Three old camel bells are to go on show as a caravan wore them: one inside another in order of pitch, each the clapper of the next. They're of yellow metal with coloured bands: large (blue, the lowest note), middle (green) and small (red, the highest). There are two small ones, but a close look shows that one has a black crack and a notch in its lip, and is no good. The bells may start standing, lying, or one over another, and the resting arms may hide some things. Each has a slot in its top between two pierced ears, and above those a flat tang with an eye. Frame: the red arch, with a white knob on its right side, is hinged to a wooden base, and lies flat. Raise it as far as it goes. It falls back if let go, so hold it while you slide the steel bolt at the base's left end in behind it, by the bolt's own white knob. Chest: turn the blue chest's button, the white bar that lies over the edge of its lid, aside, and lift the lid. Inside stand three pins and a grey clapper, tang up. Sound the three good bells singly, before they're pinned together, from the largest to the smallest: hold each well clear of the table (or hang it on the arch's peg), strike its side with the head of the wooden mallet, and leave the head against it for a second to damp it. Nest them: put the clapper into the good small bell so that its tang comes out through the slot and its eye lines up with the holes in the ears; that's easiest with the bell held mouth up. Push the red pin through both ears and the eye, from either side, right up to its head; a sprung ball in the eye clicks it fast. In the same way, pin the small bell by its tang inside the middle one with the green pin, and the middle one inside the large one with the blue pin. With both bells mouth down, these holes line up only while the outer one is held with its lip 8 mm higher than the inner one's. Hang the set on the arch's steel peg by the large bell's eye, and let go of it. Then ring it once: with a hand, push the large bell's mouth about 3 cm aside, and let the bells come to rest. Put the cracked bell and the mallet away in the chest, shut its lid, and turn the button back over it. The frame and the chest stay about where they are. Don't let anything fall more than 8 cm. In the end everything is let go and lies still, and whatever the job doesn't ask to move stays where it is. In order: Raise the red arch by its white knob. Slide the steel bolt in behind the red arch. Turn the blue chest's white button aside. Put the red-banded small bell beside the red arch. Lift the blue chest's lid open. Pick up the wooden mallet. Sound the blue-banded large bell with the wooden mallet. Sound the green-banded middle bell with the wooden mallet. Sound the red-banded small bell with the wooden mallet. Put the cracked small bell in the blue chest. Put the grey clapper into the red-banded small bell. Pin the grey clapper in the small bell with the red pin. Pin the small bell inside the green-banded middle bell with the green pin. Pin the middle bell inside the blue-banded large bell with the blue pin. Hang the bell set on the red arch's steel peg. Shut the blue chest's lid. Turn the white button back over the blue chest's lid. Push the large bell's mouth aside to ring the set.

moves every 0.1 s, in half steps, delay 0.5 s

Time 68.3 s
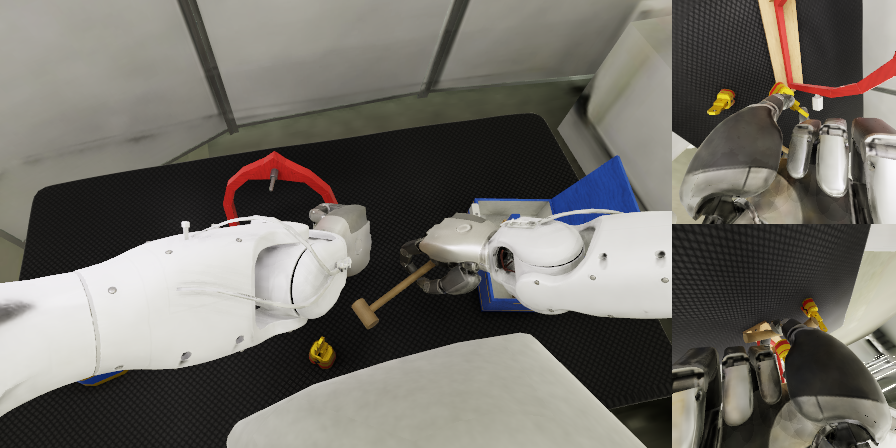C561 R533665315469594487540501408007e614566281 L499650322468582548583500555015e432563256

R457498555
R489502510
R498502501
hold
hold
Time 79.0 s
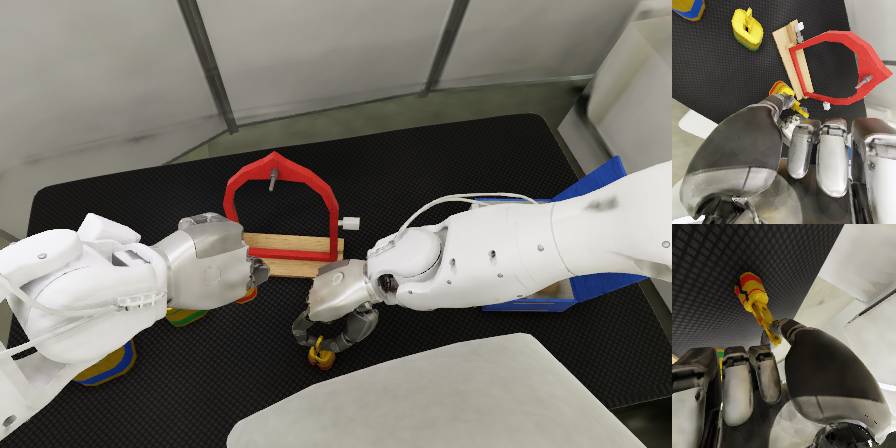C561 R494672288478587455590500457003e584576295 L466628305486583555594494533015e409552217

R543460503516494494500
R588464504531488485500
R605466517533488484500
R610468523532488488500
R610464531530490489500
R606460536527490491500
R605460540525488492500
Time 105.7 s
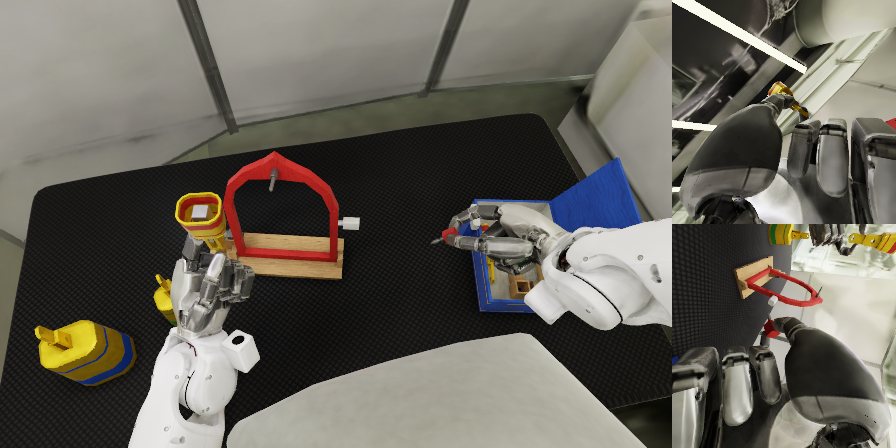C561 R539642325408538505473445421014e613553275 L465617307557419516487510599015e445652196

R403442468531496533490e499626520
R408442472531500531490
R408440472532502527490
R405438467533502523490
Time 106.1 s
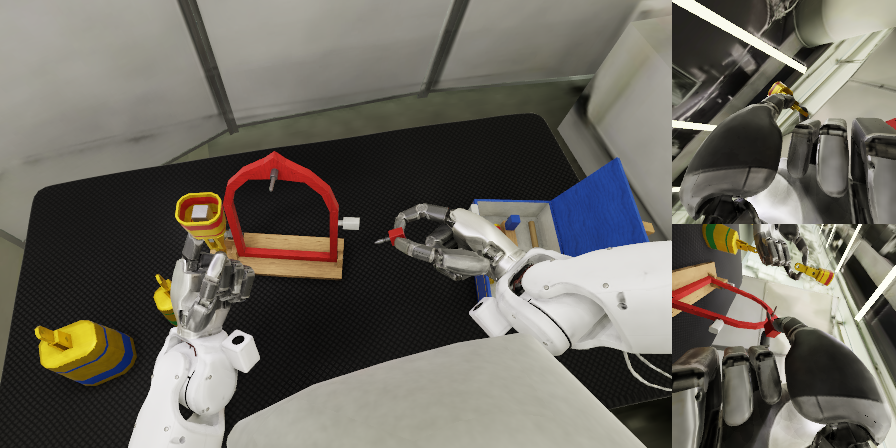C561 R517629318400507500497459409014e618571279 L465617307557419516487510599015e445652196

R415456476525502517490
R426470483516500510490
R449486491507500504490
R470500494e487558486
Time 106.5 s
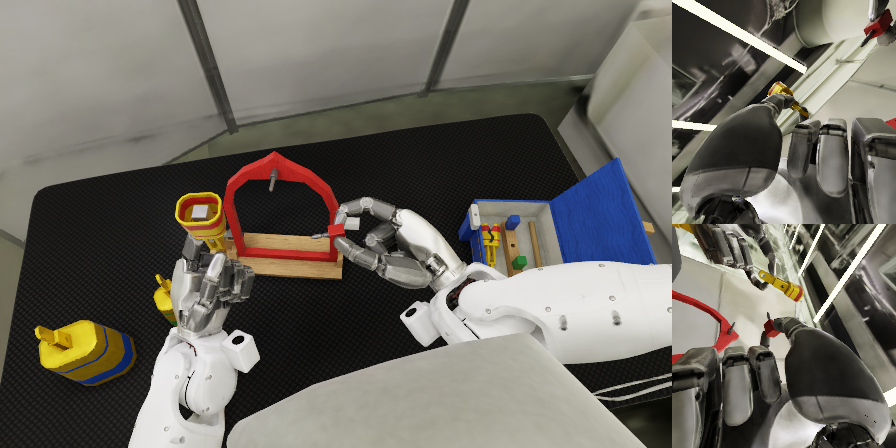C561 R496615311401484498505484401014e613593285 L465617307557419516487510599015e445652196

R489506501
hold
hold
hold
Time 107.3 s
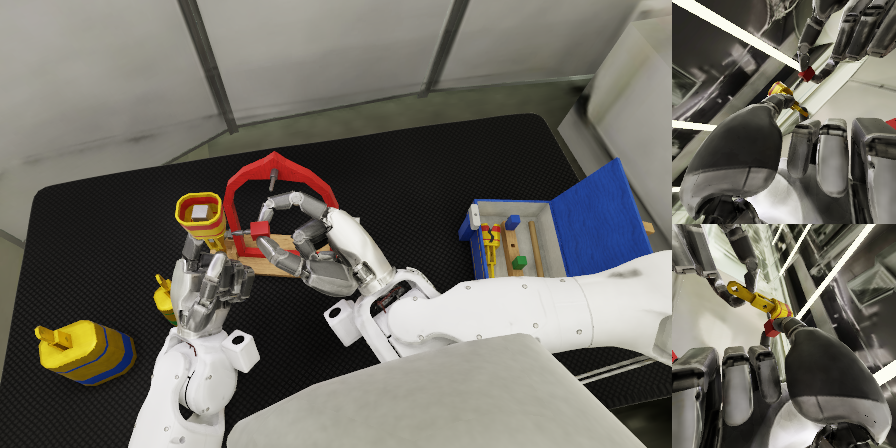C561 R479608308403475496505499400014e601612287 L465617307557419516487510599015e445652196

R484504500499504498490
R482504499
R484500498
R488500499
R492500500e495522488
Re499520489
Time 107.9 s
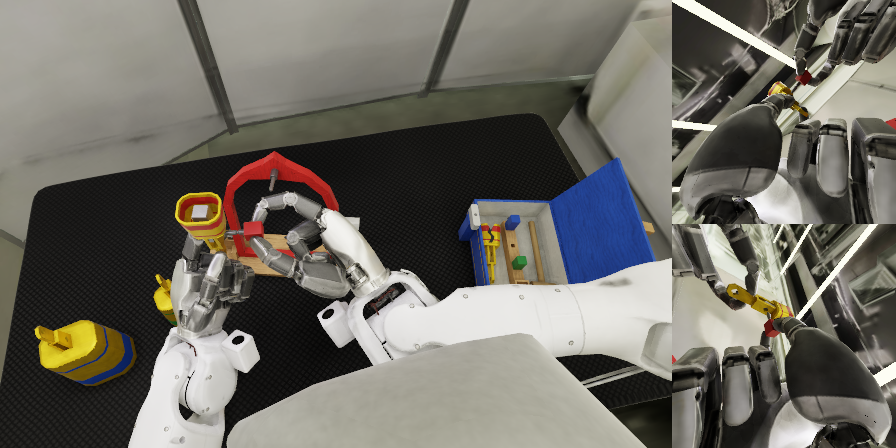C561 R477608307403476498503499400014e600616286 L465617307557419516487510599015e445652196

hold
hold
hold
R496500499
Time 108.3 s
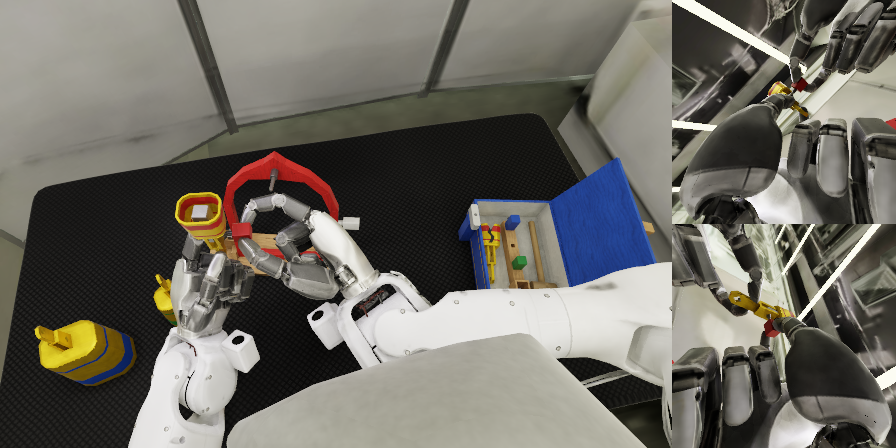C561 R474608307403476498502499400014e597619285 L465617307557419516487510599015e445652196

R492500500
R486500498
R482500497e484528490
R486500498e488534482
R492502500
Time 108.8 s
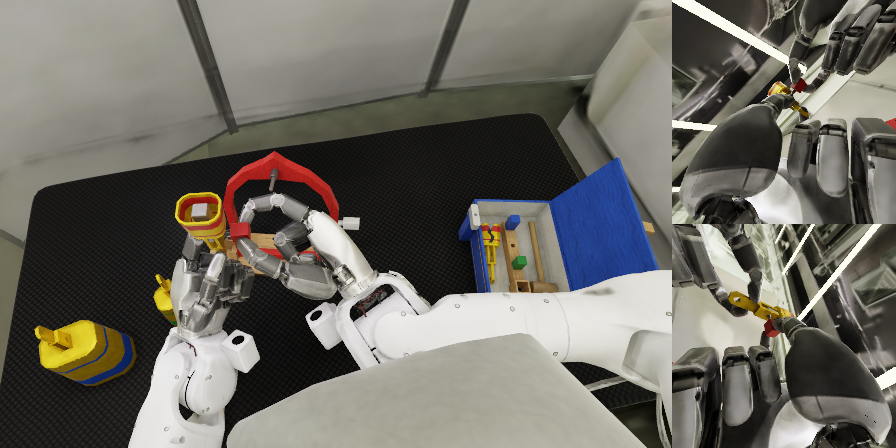C561 R473608307403476498502498400014e596621284 L465617307557419516487510599015e445652196

R496500501
hold
hold
hold
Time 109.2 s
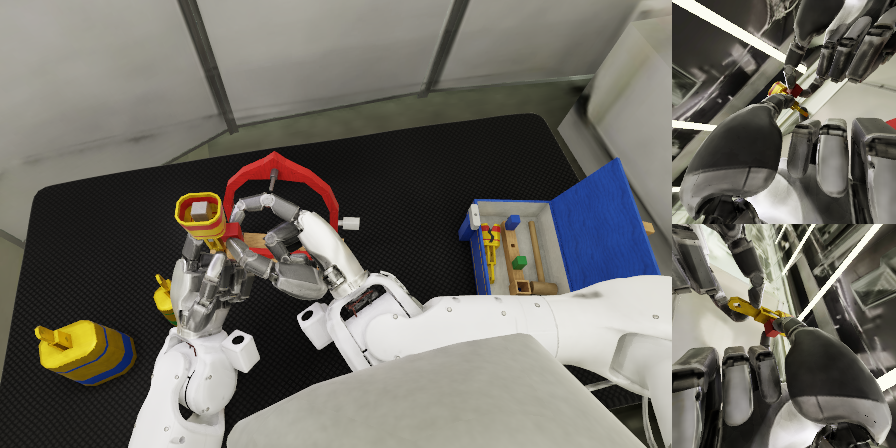C561 R470608307403476498502498400014e594624283 L465617307557419516487510599015e445652196

R500500500500500500519
R501500498500500500519
R501500498500500500512
hold
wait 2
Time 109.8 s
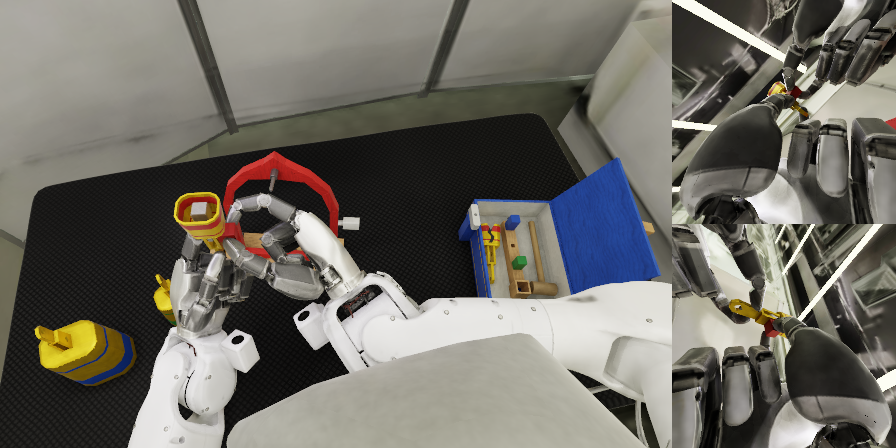C561 R470608307403476498502498400014e594625282 L465617307557419516487510599015e445652196

hold
hold
hold
R514500502
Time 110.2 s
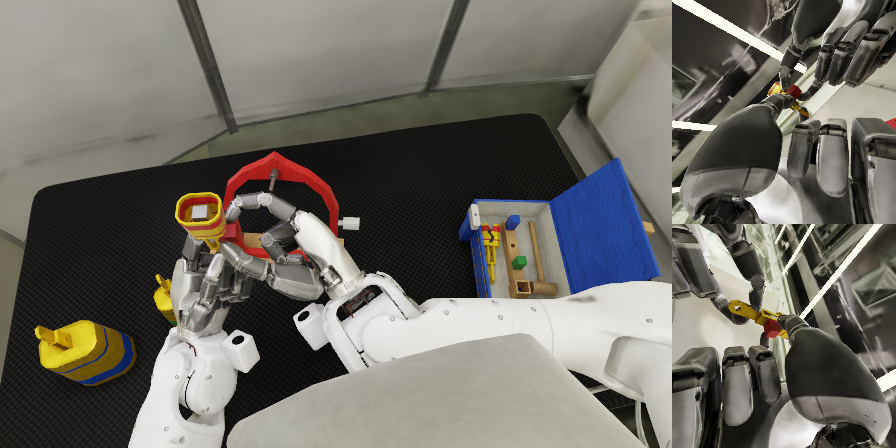C561 R470608307403476498502498400027e595625282 L465617307557420516487510599015e445652196

R528500503
R548502504 L509508498501508511490
R563502506e561510464 L516516494502516523490e502500509
R571518512500500484500e578492463 L527524493504526538490e487494517
R575534513502498469500 L536532491506534549490
R580540519504498462500 L531530492507534553490
R577544520505500458500 L529528491507534553490
R579544521505500458500 L525524492508532556490
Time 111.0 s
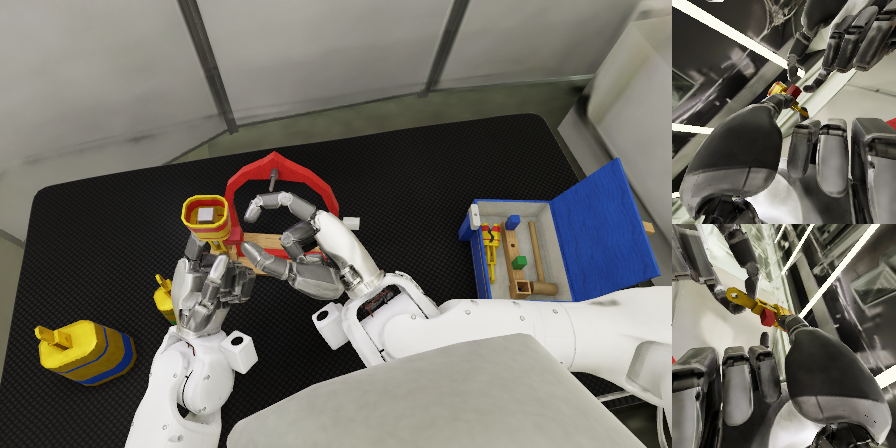C561 R479608307403476498502499400027e604623279 L467619306565425511492508599015e442651198

R578544518505498458500 L520520495508528556490
R577544520505498458500 L518516496510526556490
R579544521505500458500 L516516496511526559490
R578544518505500458500 L511512497512522557490
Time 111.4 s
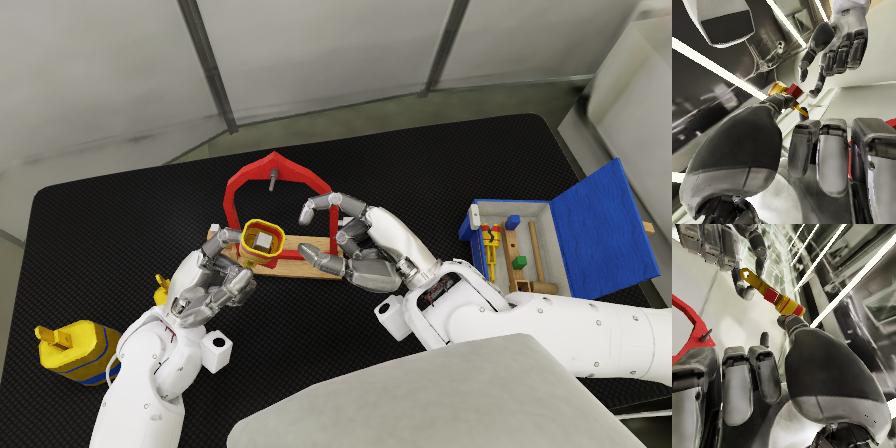C561 R495616311400503497503500400027e621615272 L475625304589455488516506599015e434646205

R576544518503498457500 L509512498514520557490e450434543
R578544518503498457500 L508512500515520560490e450424543
R578544518505498458500 L501510502518518558490
R576544518505498458500 L503510503520516557490
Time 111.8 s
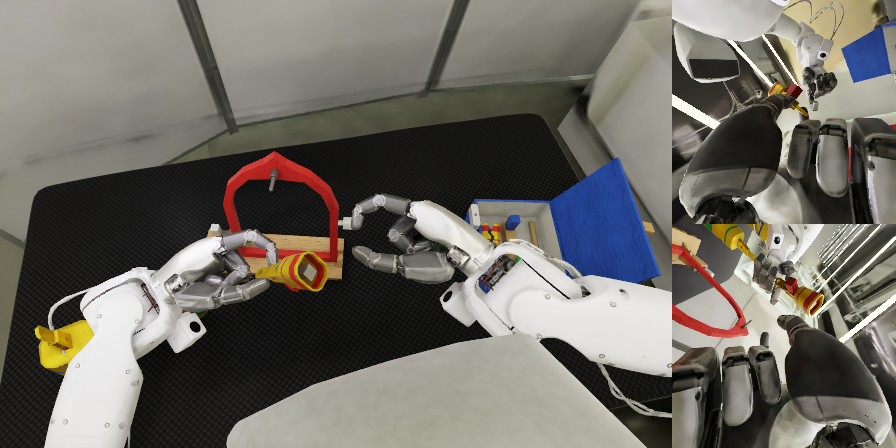C561 R512626314406535496505502400027e633603264 L479629303594498467533510594015e424637214

R576544518505500458500 L503512505522514557490e475436533
R576544518505500458500 L500516506522512557490e472430530
R576544518503498457500 L496516509526510558490
R576544518502498459500 L498518508528510557490
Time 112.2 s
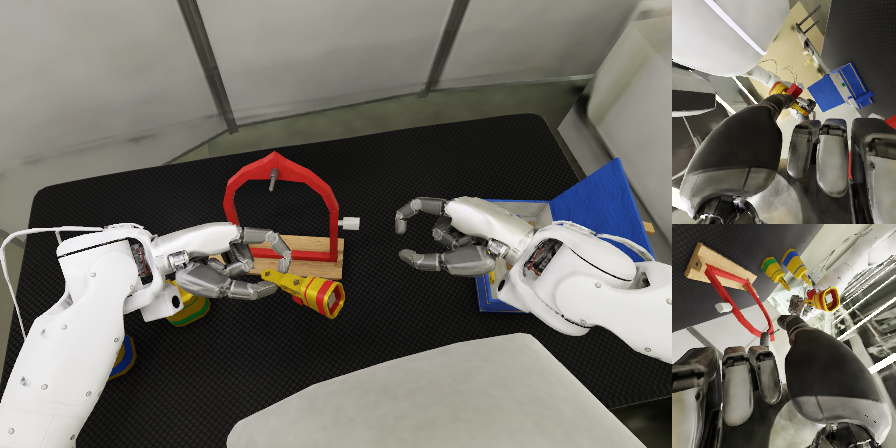C561 R528636318422563495508503400027e639595257 L482632303579542455542516589015e416625223

R576542518504498460500 L498522508529510555490
R572540517504498460500 L497528510531510554490e489448518
R566540515504500462500 L499534512534508552490e490448516
R566540515503500464500 L496538515538506551490
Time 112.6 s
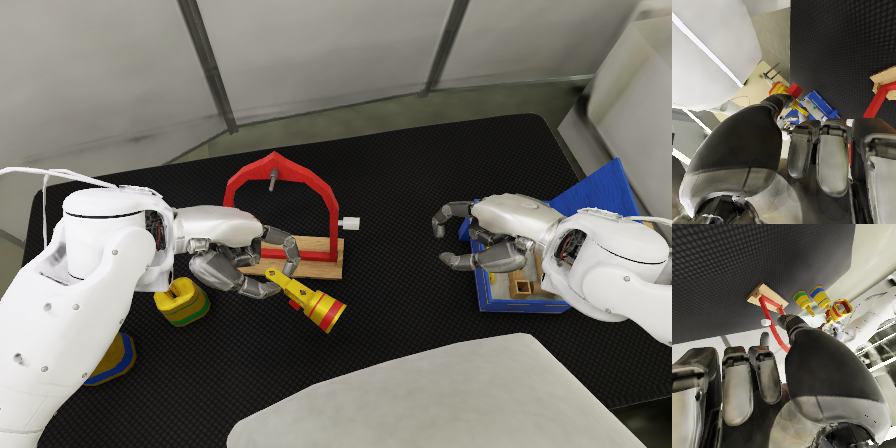C561 R544647321447585497510503401027e641592253 L482636303547578460542520588015e412613230

R565538513503498464500 L498544516539508549490
R569540514502498461500 L500554516541508548490
R571544514502498459500 L502564515542506546490e511494520
R571544514504498460500 L506570516543506542490e516494527
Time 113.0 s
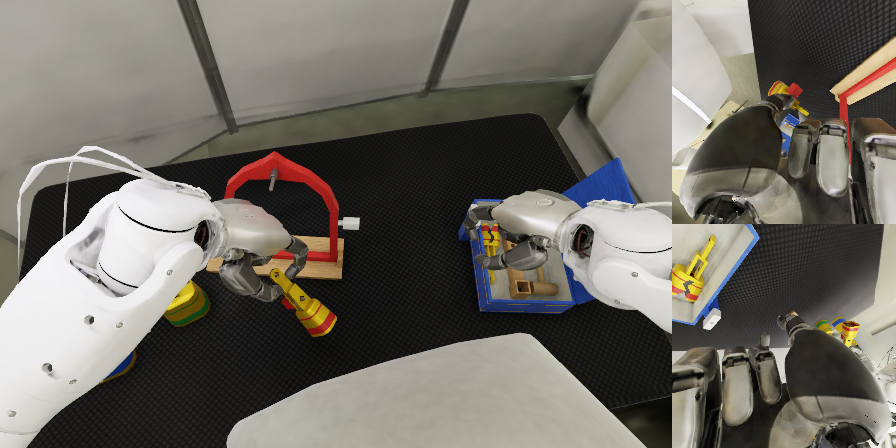C561 R560656325475597500512503401027e642591252 L482642305507597479541516590015e411607234

R568542516504498462500 L503570519543506540490
R547530510501498473500 L505552512530504528490
R528518505500500484500 L505534505518502517490
R514508502500500492500 L501516504509502506490e508486517
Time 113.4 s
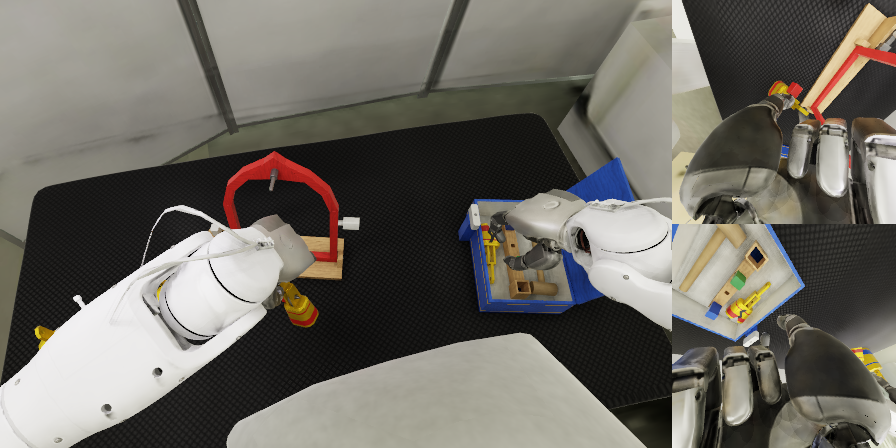C561 R575665329504600502515502401027e641592253 L482655308470595509541504591015e413606237

R504502499 Le501478513
L499494504
hold
hold
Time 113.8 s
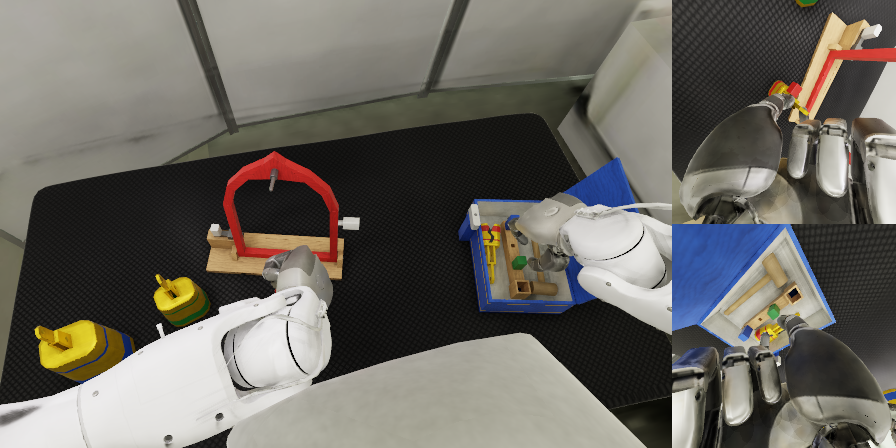C561 R585671331524597504516500401027e640593254 L483666311452582531545492589015e416607241

hold
hold
L502506501500498500490
L502512501498496499490
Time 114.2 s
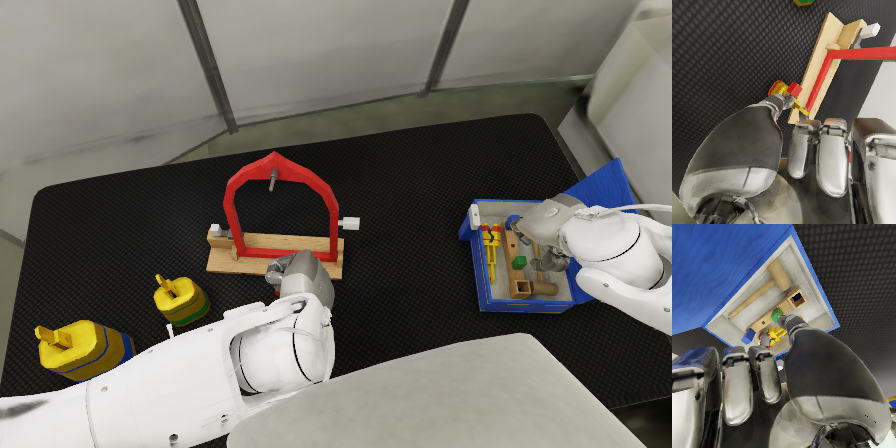C561 R587672331526596505516500401027e640594255 L483667311451581533545491589015e417606243

L504518499496496499490
L506522500496496499490e512494518
L504518499e510488517
L504508501498498499490
L502508499
L501506496
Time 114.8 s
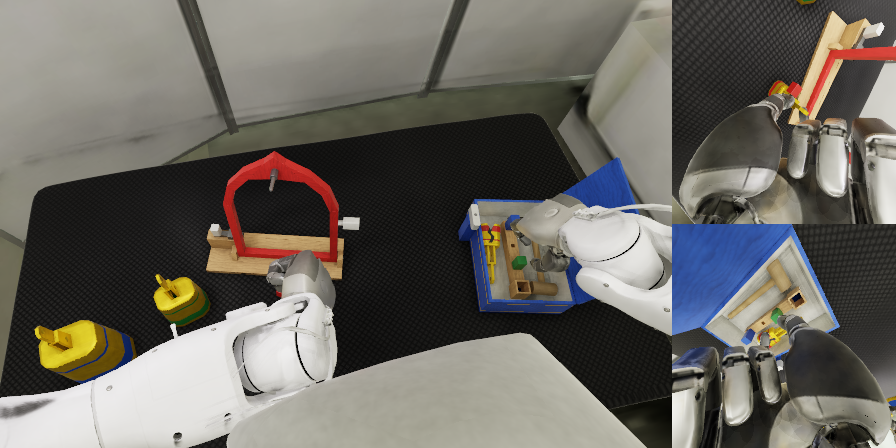C561 R587672331526596504516500401027e640594255 L484669311451581531544492590015e418606244

L502506494
L502506494
L500506494
L500506494
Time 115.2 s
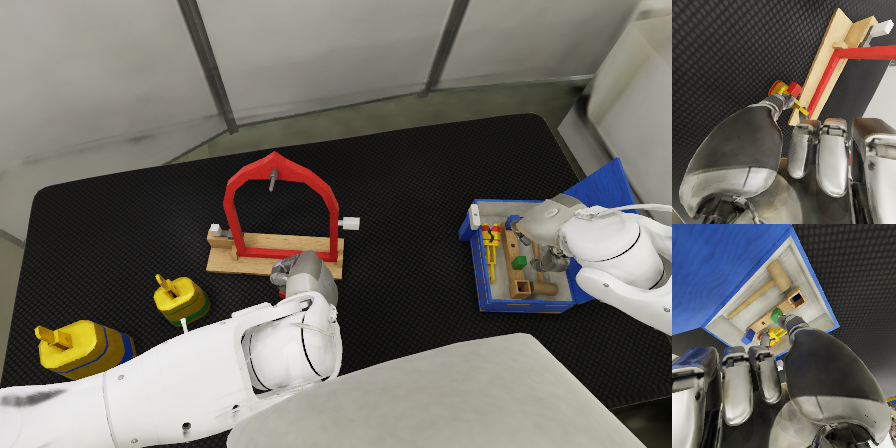C561 R587672331526596504516500401027e640594255 L484671312450581530542492590015e420606245

L502506494
L501506496
L501506496
L500506494
L500506494
L502506494
L502506494
L502506494498500499528
L500506494498500499528
L499506496496500499520
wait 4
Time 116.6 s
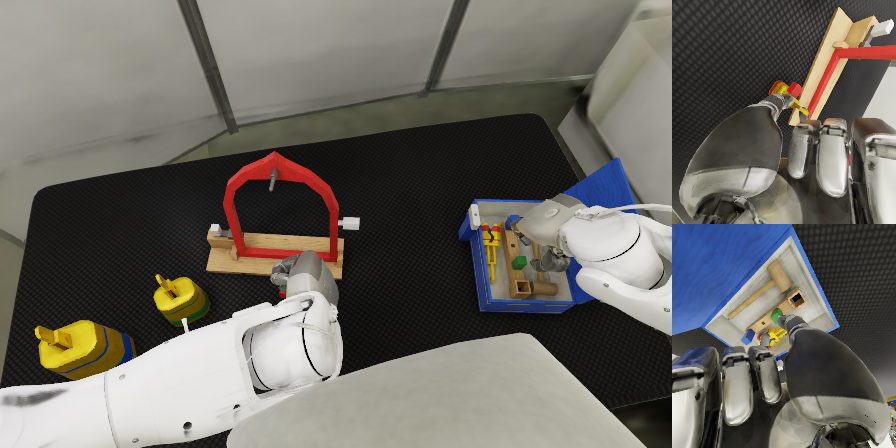C561 R587672331526596504516500401027e640594255 L484672311450582529542493591034e420606246

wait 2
L500480500
L500458500
L475432502501492490500
L450414501502484476500
L417416503504472462500
L396422504502464451500
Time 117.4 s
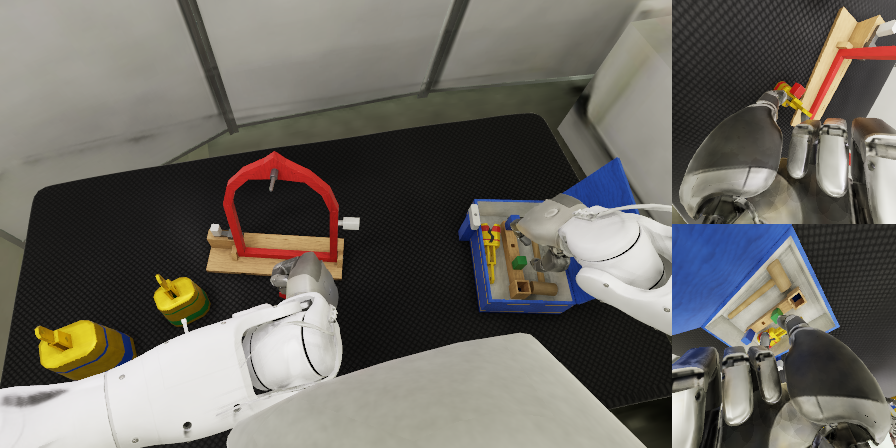C561 R587672331526596504516500401027e640594255 L485671311451582529542494591037e418605244

L388426502502462447500
L391428498502464445500
L396446495502464447500
L396462495500462446500
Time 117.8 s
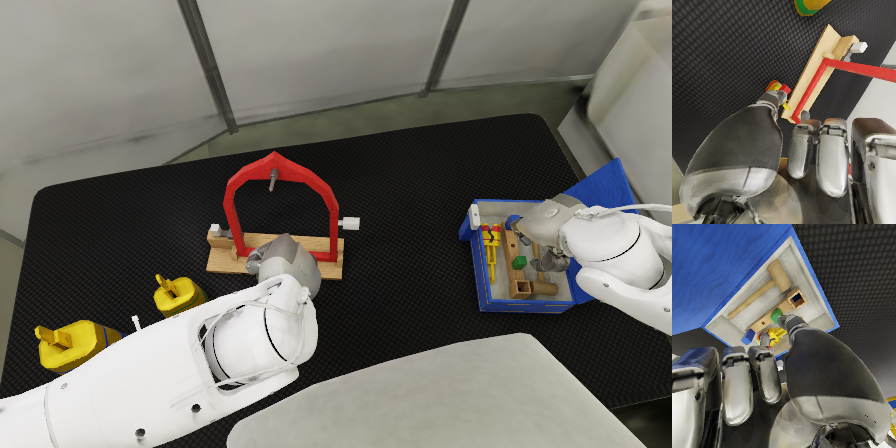C561 R587672331526596504516500401027e640594255 L475654311463590524529486595037e410599234

L403498491498462446500
L409528491498462446500
L423566488496464451500
L431594488497466456500
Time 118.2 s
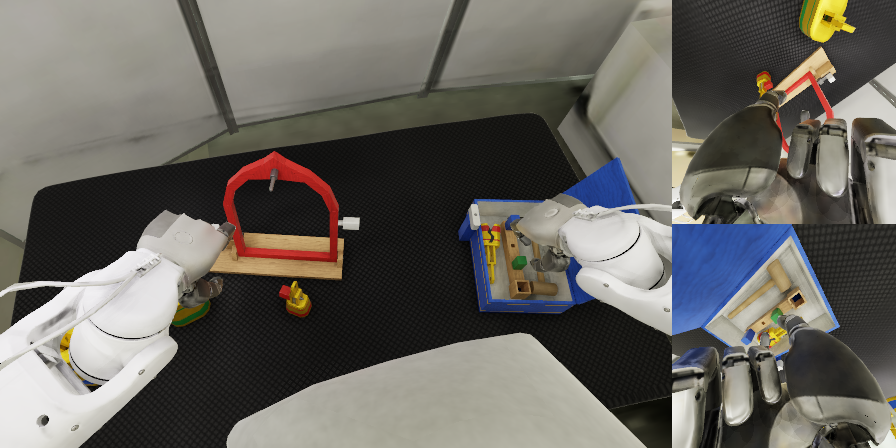C561 R587672331526596504516500401027e640594255 L455640312493598520499480598037e401594214

L457578491497478470500
L477548494498488483500
L492522498500496492500
L498506499
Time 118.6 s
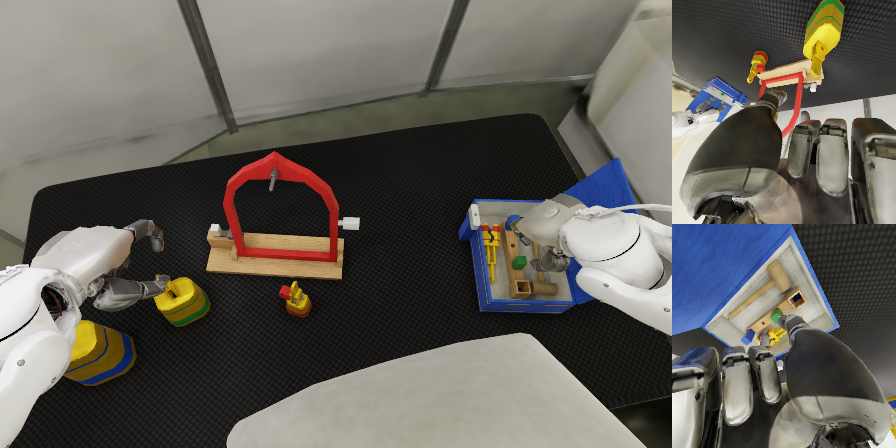C561 R587672331526596504516500401027e640594255 L435642310528594522465489593037e399591199

hold
hold
hold
R498518501 L509516504
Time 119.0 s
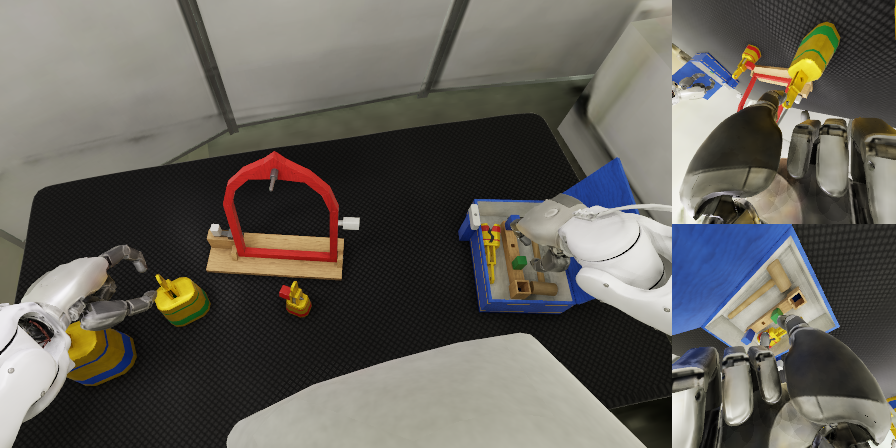C561 R587672331526596504516500401027e640594255 L426656309543587526450499586037e399593197

R498534501 L516530508500502500500
R496544501501500502500 L522540510498504499500
R496550501 L524544512
R496536499 L518532509
R498518499 L509518504
R499508502 L501508502
